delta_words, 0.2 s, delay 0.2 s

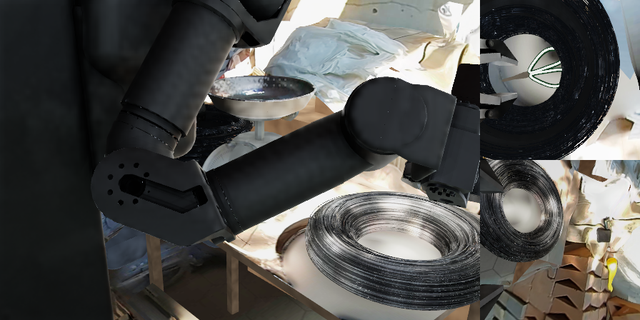R 322 300 629, 43 58 69, 85 0 -53, 107. L -121 368 1256, 15 99 2, 53 -6 -85, 39. Camera 540, 0 37 93, 100 0 0

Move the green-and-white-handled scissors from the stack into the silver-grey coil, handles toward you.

L left 19 down 105 near 11 tipnear 2 ccw 14 tipleft 9 open 1
